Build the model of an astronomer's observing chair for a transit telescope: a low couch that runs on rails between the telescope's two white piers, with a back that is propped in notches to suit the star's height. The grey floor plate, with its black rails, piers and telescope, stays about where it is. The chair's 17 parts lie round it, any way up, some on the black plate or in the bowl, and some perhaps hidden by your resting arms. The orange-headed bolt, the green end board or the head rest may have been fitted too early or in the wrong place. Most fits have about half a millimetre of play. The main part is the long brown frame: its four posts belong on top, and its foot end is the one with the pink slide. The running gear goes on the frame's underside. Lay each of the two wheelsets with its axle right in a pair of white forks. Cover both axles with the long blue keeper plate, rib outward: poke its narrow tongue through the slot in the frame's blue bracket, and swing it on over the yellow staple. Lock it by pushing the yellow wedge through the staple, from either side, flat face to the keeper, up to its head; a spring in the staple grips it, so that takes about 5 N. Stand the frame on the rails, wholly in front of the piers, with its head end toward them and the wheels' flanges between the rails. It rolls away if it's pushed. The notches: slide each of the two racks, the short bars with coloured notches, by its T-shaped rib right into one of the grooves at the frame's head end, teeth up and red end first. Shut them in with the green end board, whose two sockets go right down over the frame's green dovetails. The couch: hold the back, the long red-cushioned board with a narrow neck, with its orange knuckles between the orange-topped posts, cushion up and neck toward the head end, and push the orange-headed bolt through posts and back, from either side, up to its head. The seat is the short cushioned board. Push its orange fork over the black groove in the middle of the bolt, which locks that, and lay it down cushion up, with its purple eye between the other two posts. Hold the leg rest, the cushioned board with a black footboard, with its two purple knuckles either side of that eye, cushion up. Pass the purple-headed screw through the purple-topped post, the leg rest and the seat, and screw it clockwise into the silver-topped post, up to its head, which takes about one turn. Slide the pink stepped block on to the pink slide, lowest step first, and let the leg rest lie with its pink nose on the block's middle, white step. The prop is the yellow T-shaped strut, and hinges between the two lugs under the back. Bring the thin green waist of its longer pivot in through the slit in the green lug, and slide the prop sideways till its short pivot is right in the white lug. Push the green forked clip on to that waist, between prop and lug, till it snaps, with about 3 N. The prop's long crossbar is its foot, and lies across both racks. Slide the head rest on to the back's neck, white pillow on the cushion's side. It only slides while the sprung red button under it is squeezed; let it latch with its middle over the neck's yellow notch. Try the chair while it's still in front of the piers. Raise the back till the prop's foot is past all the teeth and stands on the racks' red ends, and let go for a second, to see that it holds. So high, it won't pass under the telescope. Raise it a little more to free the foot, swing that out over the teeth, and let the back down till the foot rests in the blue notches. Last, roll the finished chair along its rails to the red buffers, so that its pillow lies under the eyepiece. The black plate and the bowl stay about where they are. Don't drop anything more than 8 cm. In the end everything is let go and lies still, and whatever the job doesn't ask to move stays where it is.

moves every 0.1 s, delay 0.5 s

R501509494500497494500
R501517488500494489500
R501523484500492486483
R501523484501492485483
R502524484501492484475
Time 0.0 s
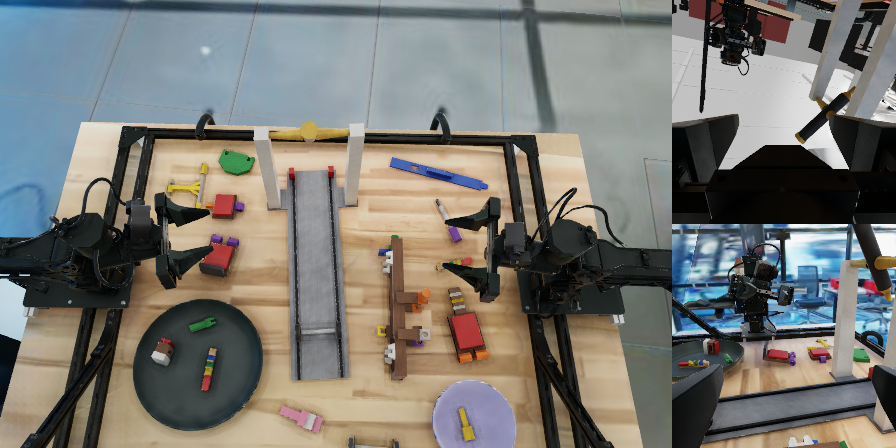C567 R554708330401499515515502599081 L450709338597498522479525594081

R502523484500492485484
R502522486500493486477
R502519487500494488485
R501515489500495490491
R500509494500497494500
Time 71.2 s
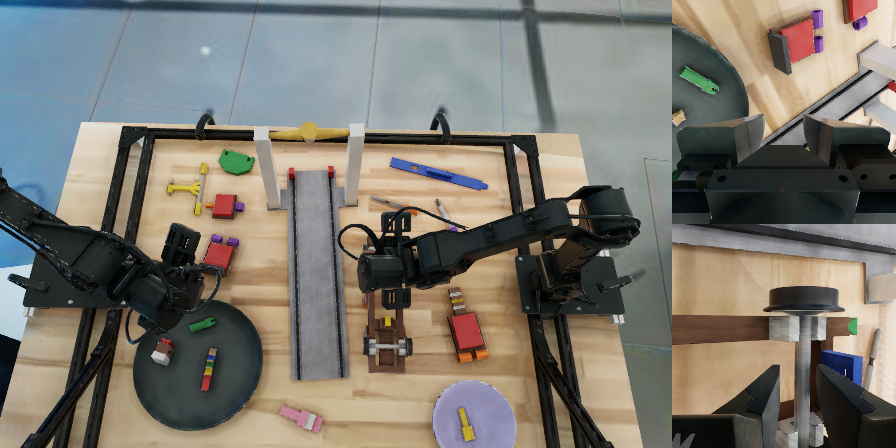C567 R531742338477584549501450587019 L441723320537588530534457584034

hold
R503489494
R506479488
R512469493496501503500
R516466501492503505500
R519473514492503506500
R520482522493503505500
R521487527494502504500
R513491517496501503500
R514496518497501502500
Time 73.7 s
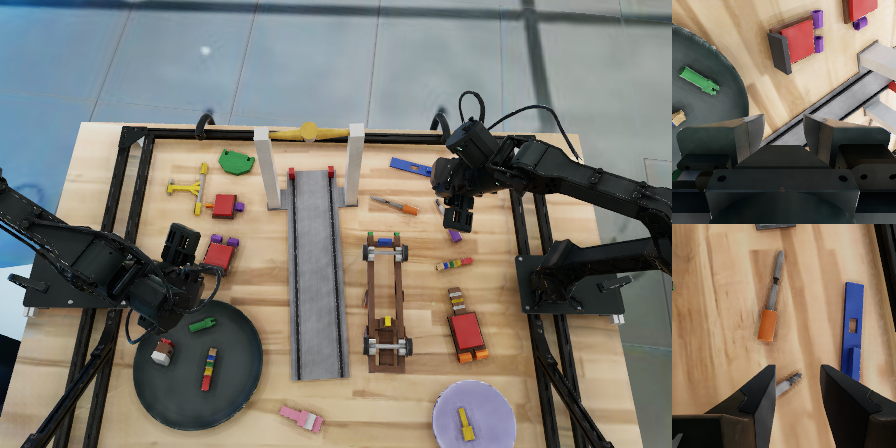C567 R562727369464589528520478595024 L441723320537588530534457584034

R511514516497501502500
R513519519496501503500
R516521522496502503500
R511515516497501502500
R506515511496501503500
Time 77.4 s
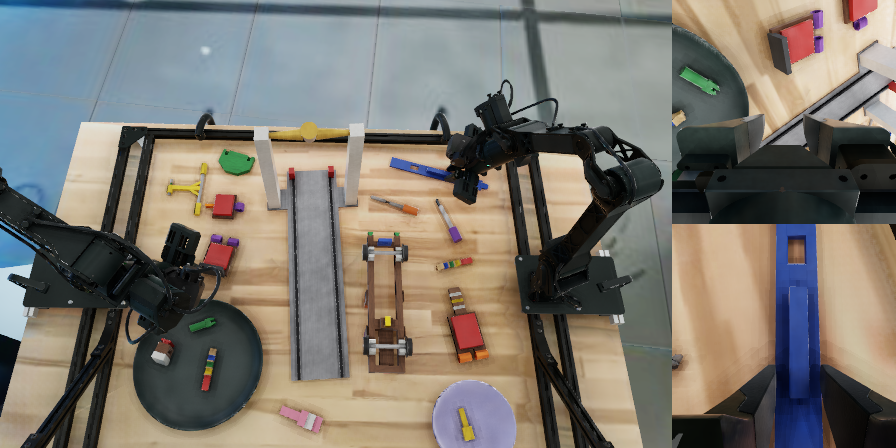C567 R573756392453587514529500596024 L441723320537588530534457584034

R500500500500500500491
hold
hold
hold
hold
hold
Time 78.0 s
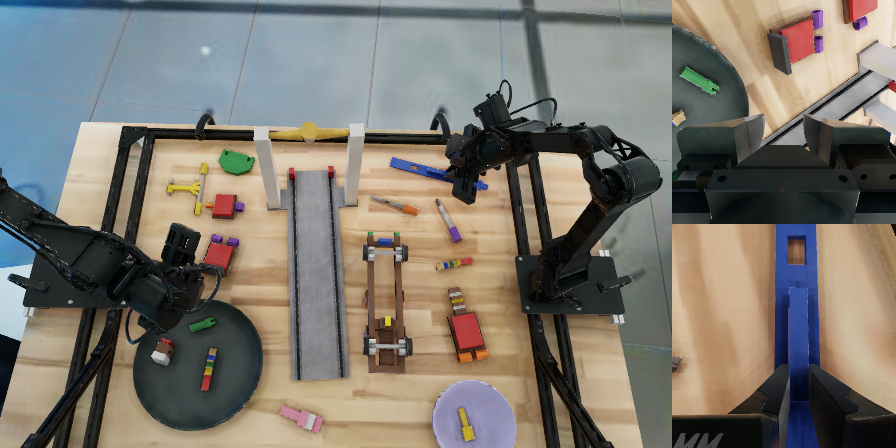C567 R573756392453587514529501596010 L441723320537588530534457584034

R500489499
R500477500
R495475495500491500491
R490480489500483499491
R482480480500479499491
R477477473500479499491
R476478472500482500491
R479482473500485500491
R479483474500486500491
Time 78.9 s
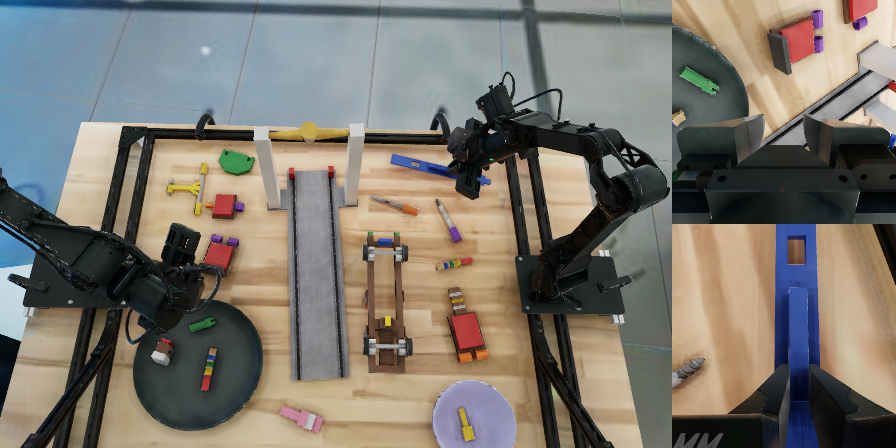C567 R571748390452587508518501598010 L441723320537588530534457584034

R487489484500492500491
R486489484500492501491
R483488478500490501491
R479485472500488500491
R486489481500492500491
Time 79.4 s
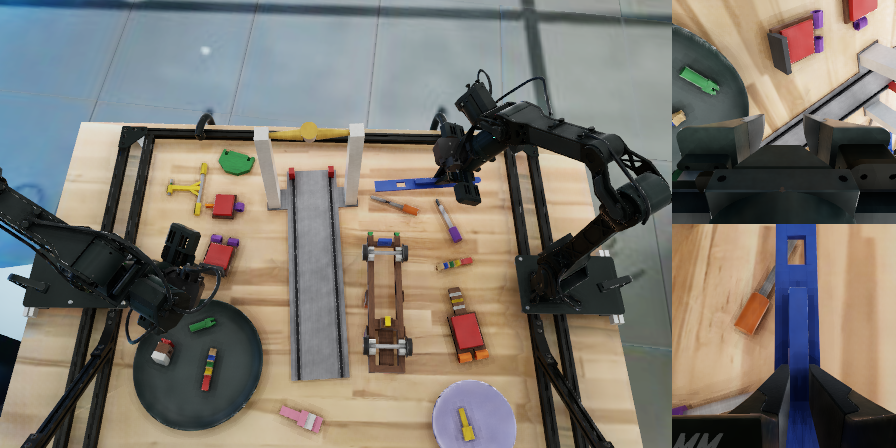C567 R560739377453588493489502599010 L441723320537588530534457584034

R486490481500492500491
R483489476500490501491
R480487470499487501491
R487491480499492501491
R487491480500492501491
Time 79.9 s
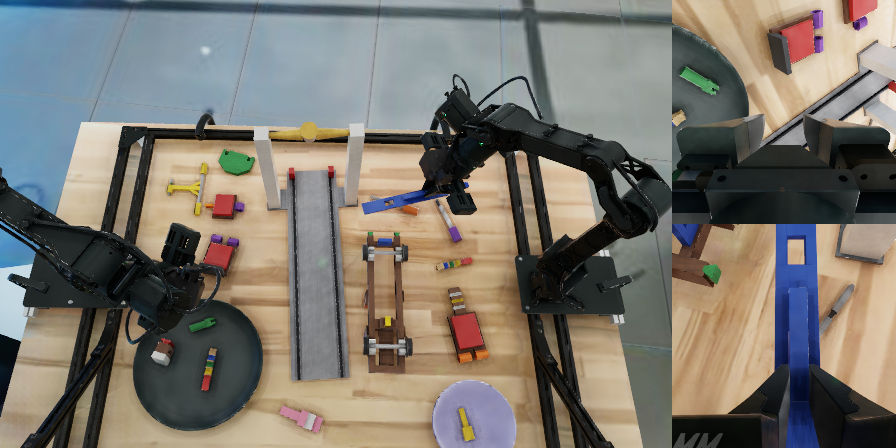C567 R553733367454588485473502596010 L441723320537588530534457584034

R484491474500490501491
R480489469500487501491
R487492479500491500491
R488494478499491500491
R485493473499488501491
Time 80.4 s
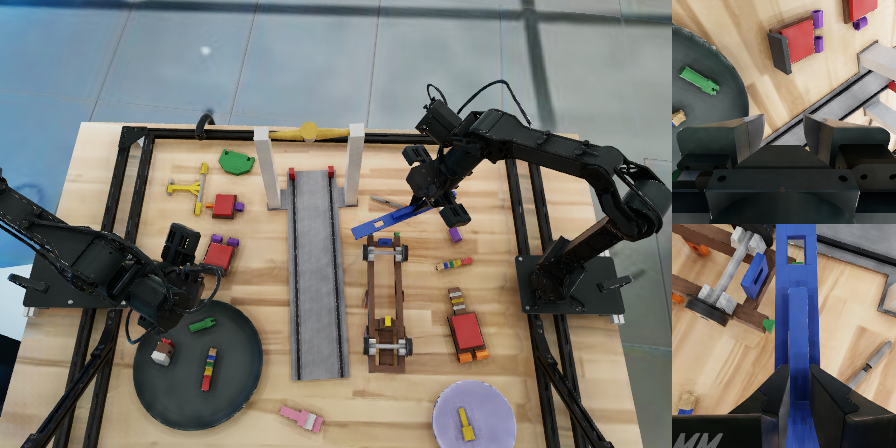C567 R546729356457587477458503591010 L441723320537588530534457584034

R483492468499486501491
R484493467499485501491
R485495467499484502491
R488496474500487502491
R490498473499486502491
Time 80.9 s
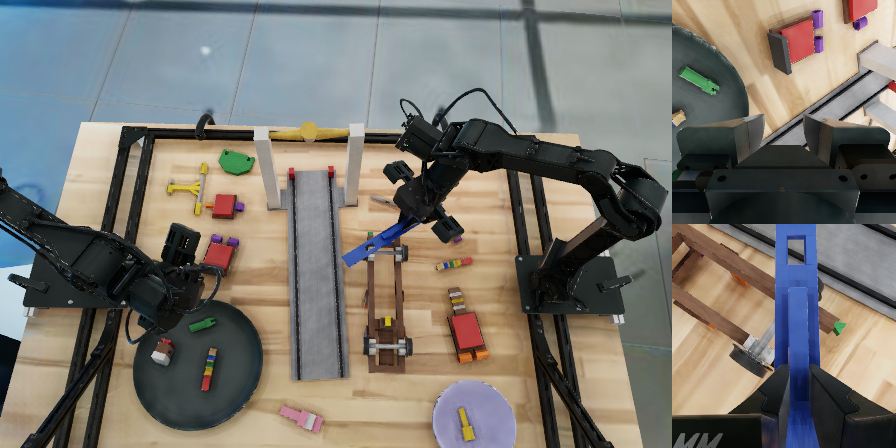C567 R538725343461587468441504581010 L441723320537588530534457584034

R490501469499482502491
R492504468498479502491
R494505474498480502491
R498504485499488501491
R500506489499488502491
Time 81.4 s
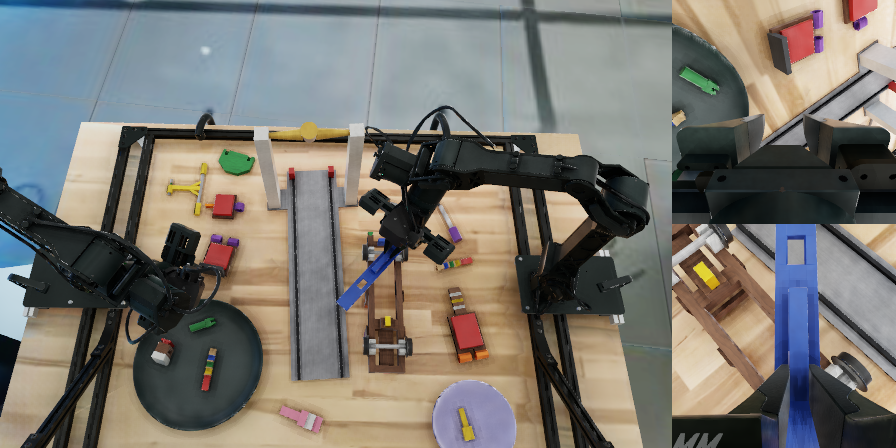C567 R531723329469585458424504565010 L441723320537588530534457584034

R501507489498485502491
R501506491499487502491
R502506495499489501491
R503507497498489501491
R503507497498488502491
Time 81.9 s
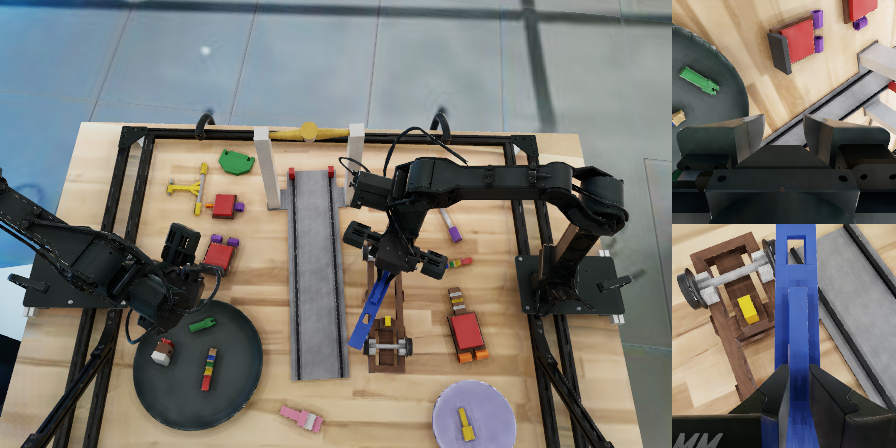C567 R529726318480583449409503541010 L441723320537588530534457584034

R501504499499492502491
R501502500499493501491
R502503502499493501491
R502503502499493501491
R502503502499493501491
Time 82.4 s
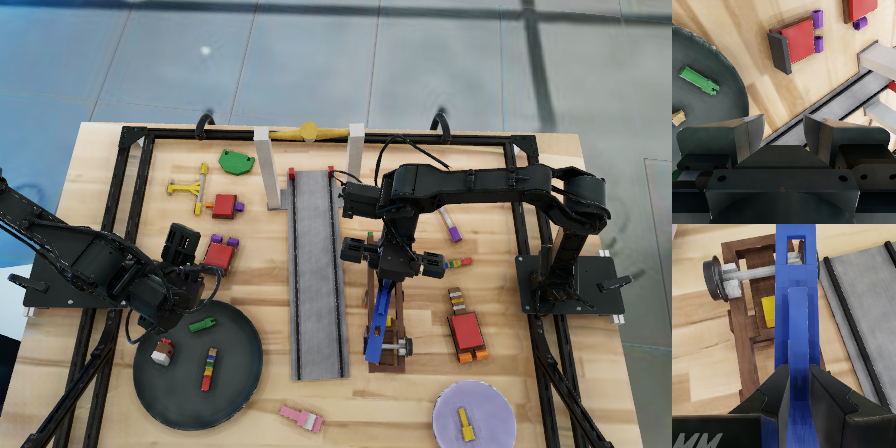C567 R531730315491581442402502518010 L441723320537588530534457584034

R501503502499493501491
R501502501499494501491
R501502501499497500491
hold
hold
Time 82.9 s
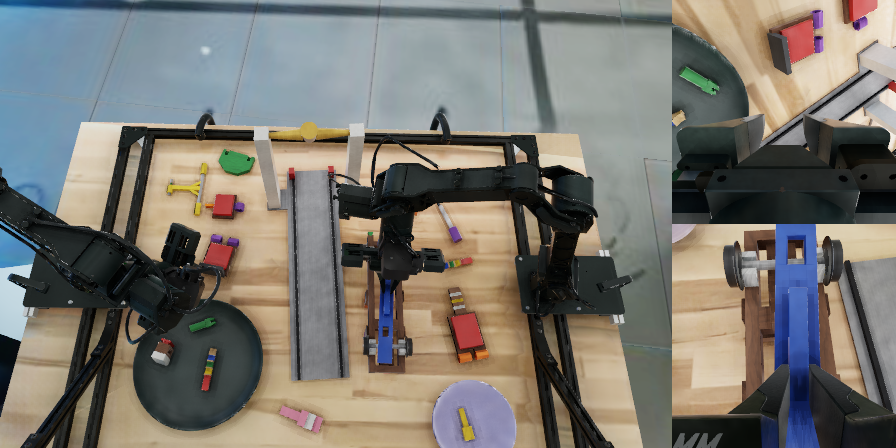C567 R531731315496580440400501507010 L441723320537588530534457584034

hold
hold
hold
hold
hold
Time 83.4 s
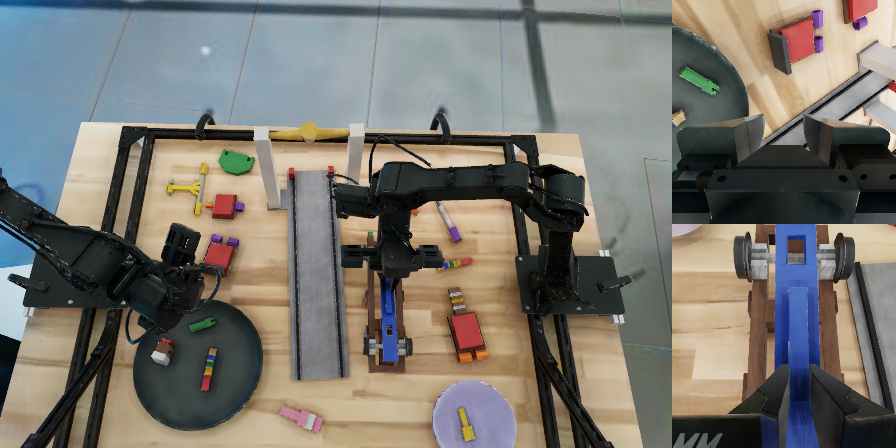C567 R532732316499579439400500502010 L441723320536588530534457584034

hold
R500501502502500501491
R500503503503500501491
R501503502
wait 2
R500500502
R500500504
R500500503
R500501503
R500501505
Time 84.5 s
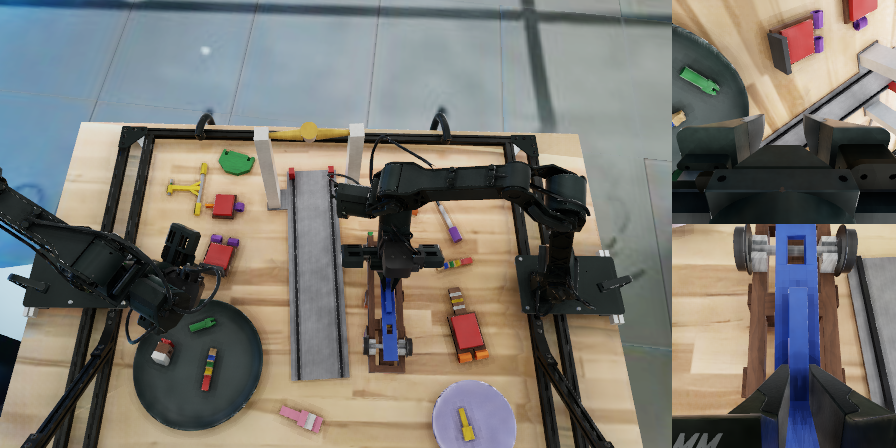C567 R532733317499581441400499502010 L441723320536588530534457584034

R500501503
hold
hold
hold
hold
hold
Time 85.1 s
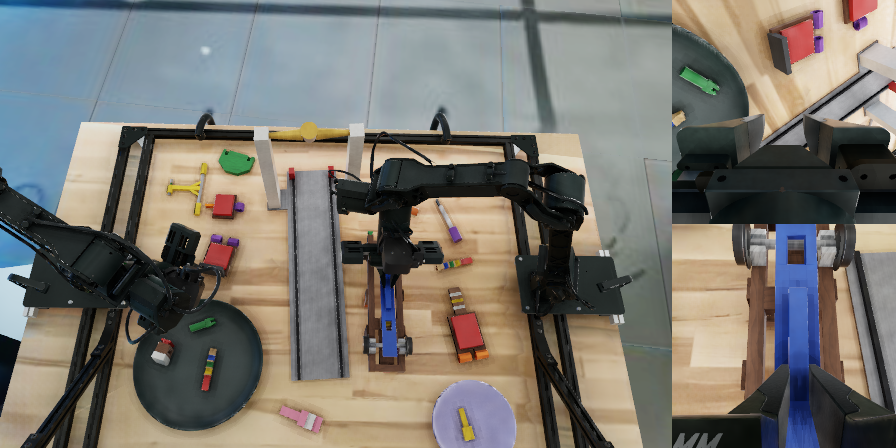C567 R532733319498581441400499502010 L441723320537588530534457584034

R500500498
R500499496
R501500495
R501500495
hold
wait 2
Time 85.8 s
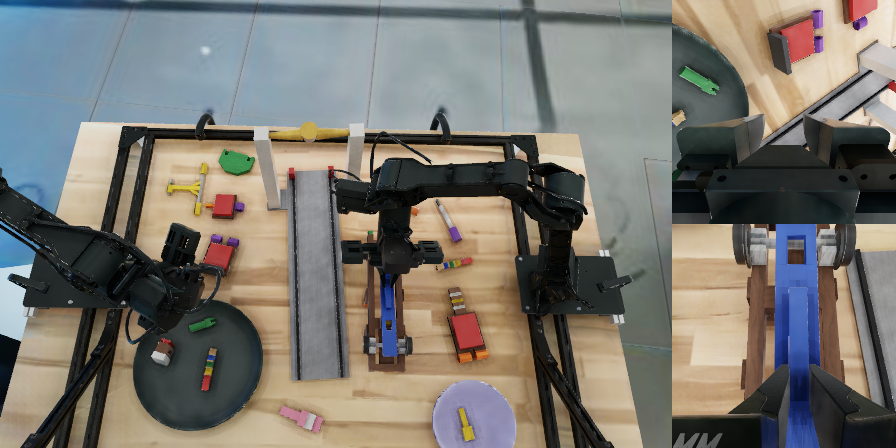C567 R532733318499581441400499501010 L441723320537588530534457584034

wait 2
R500500501
R499500502
R499500503
R499500504
R500500503
R500500504
R500501504
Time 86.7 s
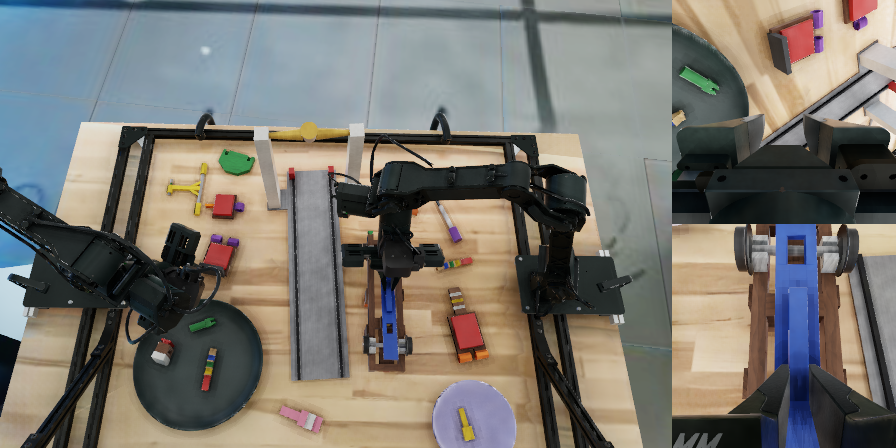C567 R532733318498581441400499502010 L441723320537588530534457584034

R500500503
hold
hold
hold
hold
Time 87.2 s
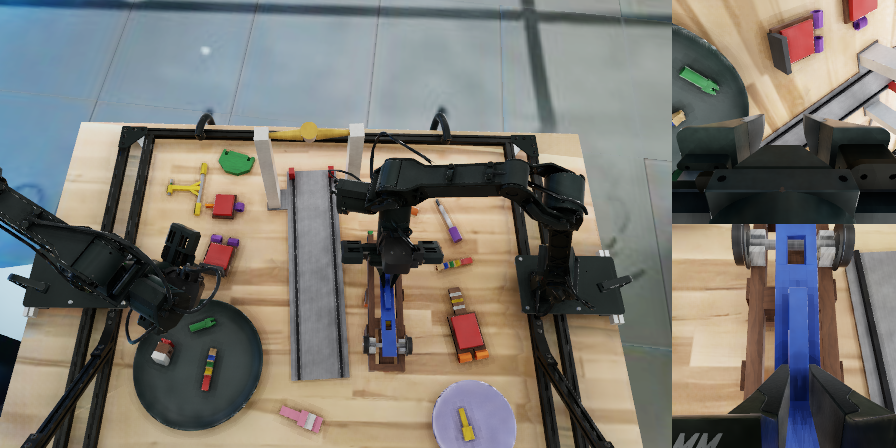C567 R532733319498581441400499502010 L441723320537588530534457584034

R500501502
R500500505
R500500504
R500500504
R500501504
R499500504
hold
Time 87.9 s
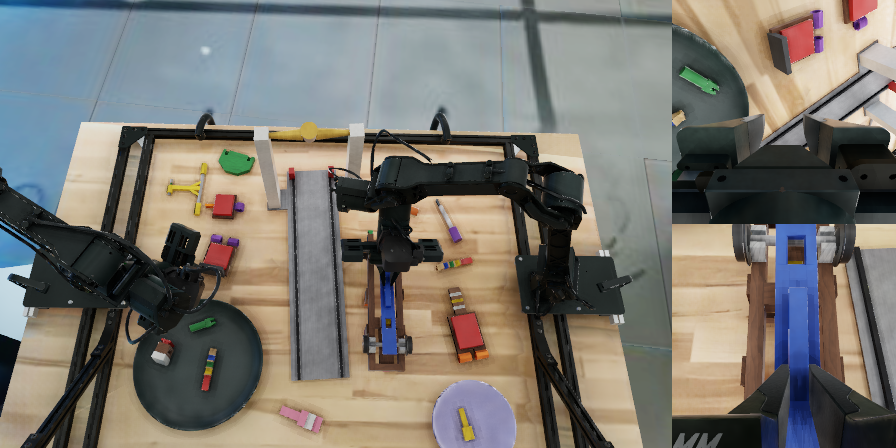C567 R532734320498581441400499502010 L441723320537588530534457584034

hold
hold
hold
hold
hold
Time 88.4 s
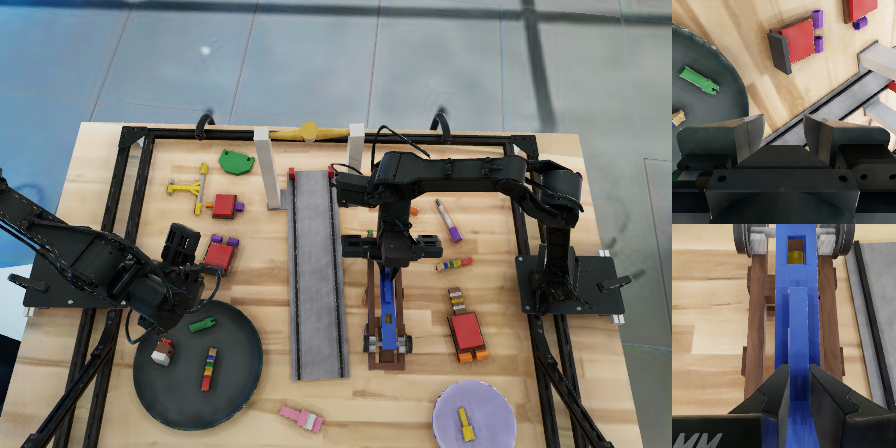C567 R532734322498581441400499502010 L441723320537588530534457584034

R500501501501500501491
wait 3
R500502500502500500491
R500503500505500500491
R500503500504500500491
hold
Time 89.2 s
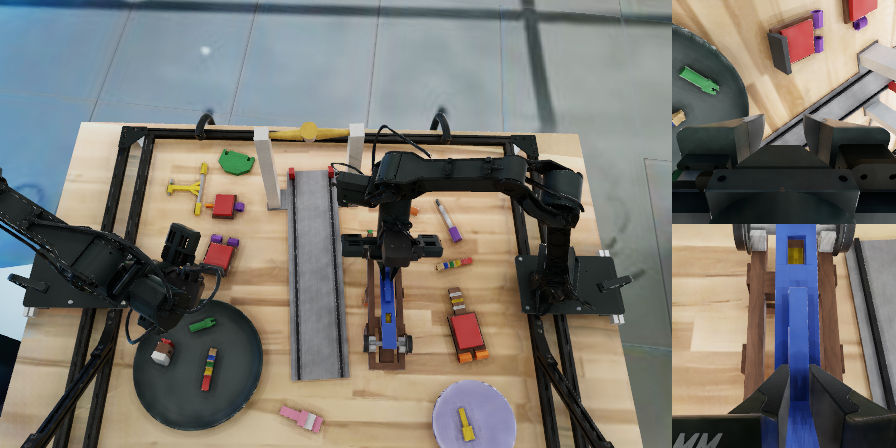C567 R532734322498581442400499502010 L441723320537588530534457584034

hold
hold
hold
hold
hold
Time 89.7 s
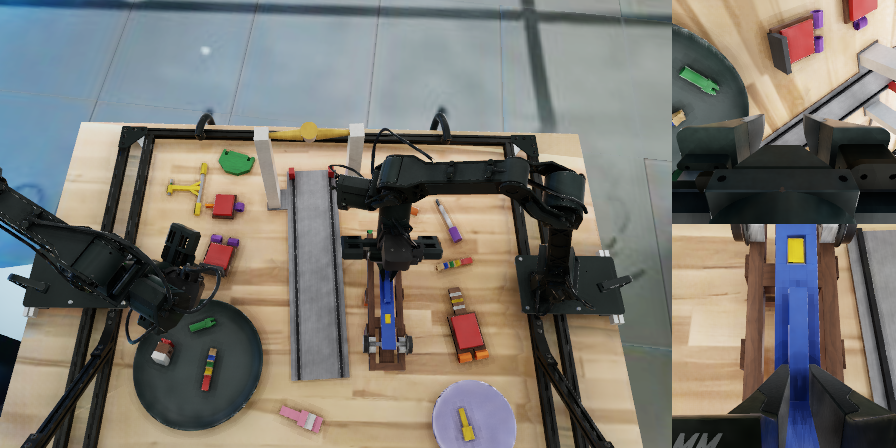C567 R532735323498584445400498501010 L441723320537588530534457584034

R500502499502500500491
R499504500503500500491
R500504500
R500503499503500499491
R500504500504500499491
R500505499
R500502499
hold
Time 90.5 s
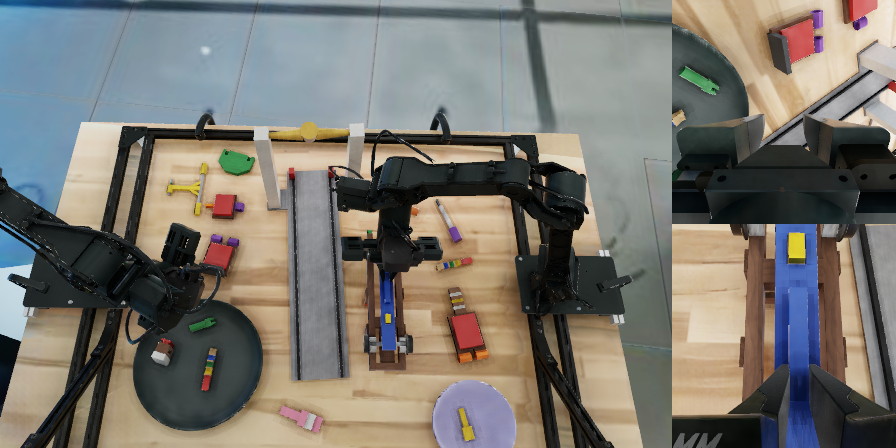C567 R532736323498585447400498501010 L441723320537588530534457584034

hold
hold
R500501500500500500514
R501501500500500500512
R501502500500500499510
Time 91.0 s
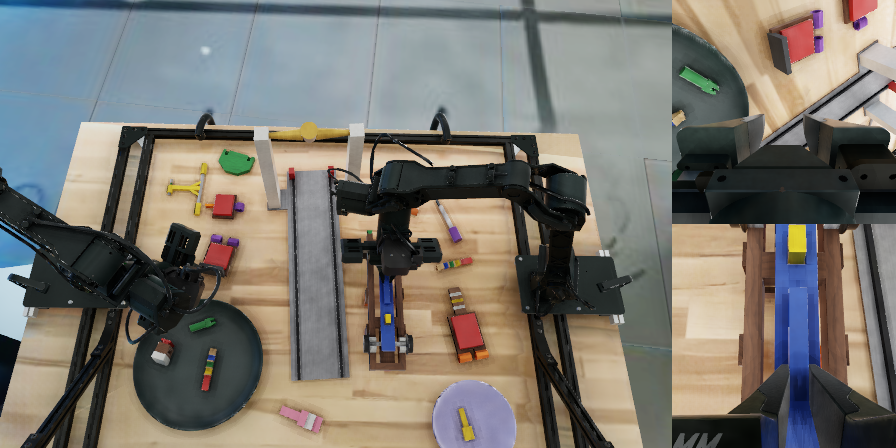C567 R532736322499587450400499501010 L441723320537588530534457584034

hold
hold
hold
hold
hold
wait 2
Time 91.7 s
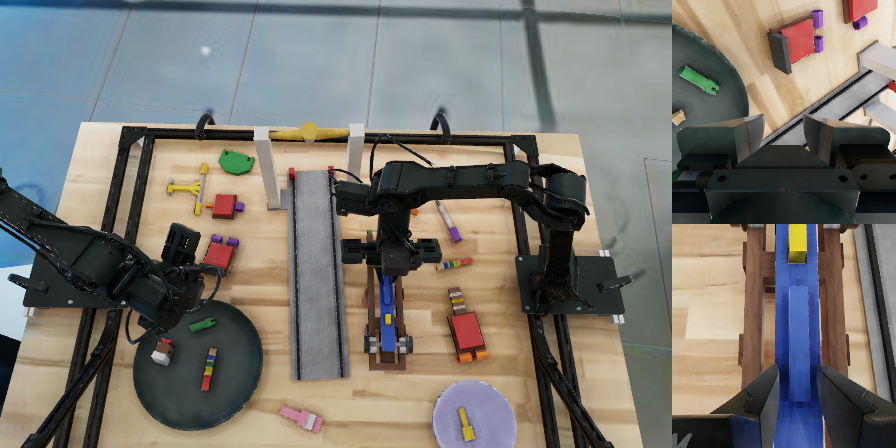C567 R532737322499587450400499501020 L441722320537588530534457584034

R501490506
R500479512
R508474506504500500500
R514475495508501500500
R518483482508501500500
R521491474506501499500
R522496470505500499500
R512497483
R513498482503500500500
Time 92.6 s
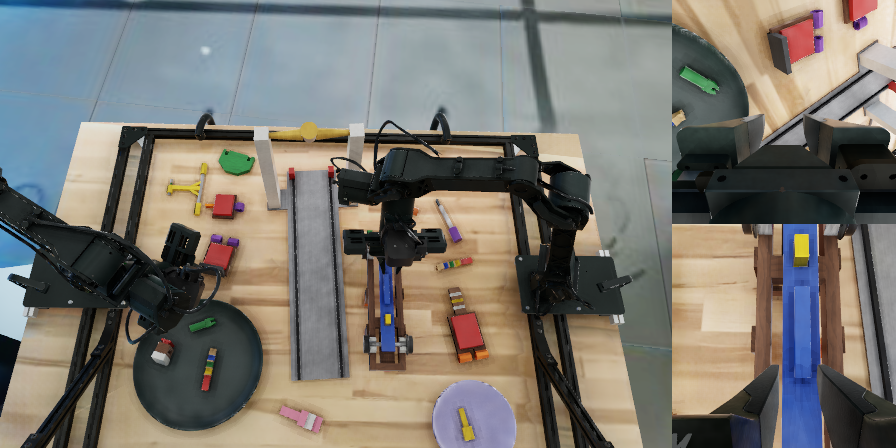C567 R535728324499589455400500501020 L441723320537588530534457584034

R517499476503501499500
R520498468504500499500
R511498481
R511500481502500500506
R515501475503500500506
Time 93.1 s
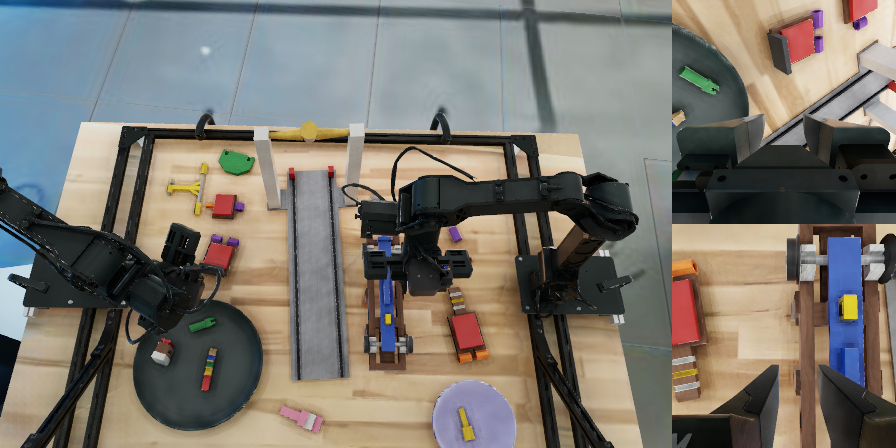C567 R543726313500593463400501501020 L441723320537588530534457584034

R519501468504501500500
R512500481
R511501481502500500500
R514501474503500500500
R518503467504500499500
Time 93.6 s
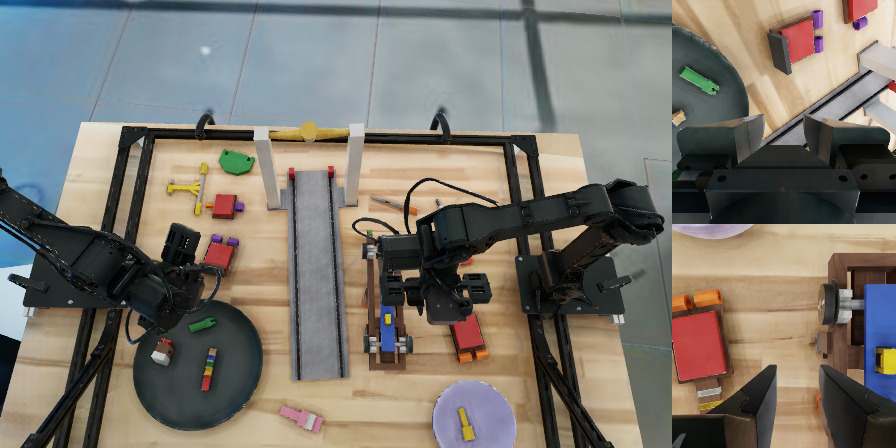C567 R551726300502595469400502501025 L441723320537588530534457584034

R511502481
R509503481502501500500
R513504474503500500500
R517506467504500499500
R510504480
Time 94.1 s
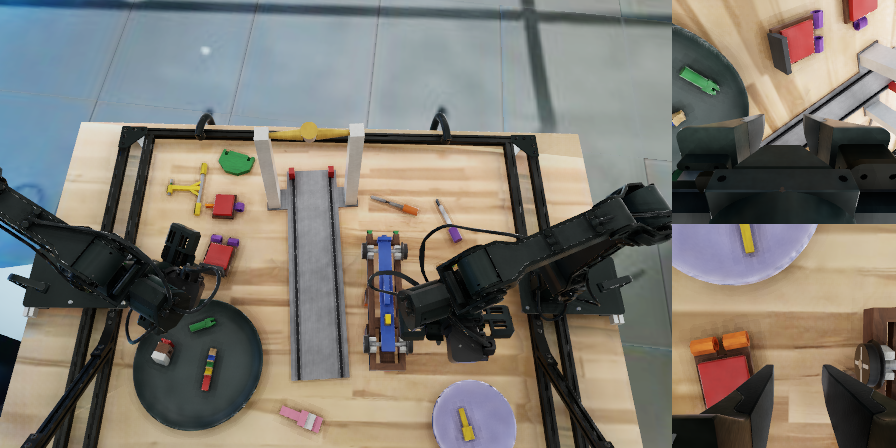C567 R558727287502597475400503502026 L441723320537588530534457584034

R507505480503501500506
R509508474505501500506
R513511467506501499500
R508506481
R506509481503500499500
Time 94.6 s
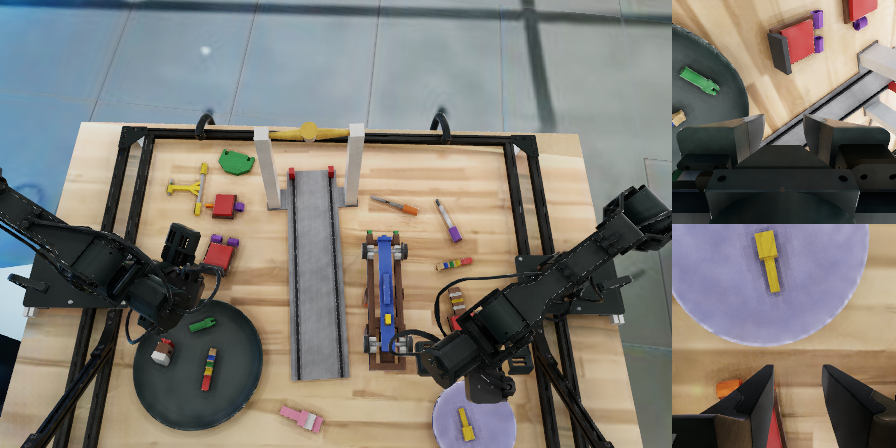C567 R564729276503598480400504503026 L441723320537588530534457584034

R505513477505500499500
R507515474506500499500
R504511480505500500500
R500512488505501500500
R498513493505501499505
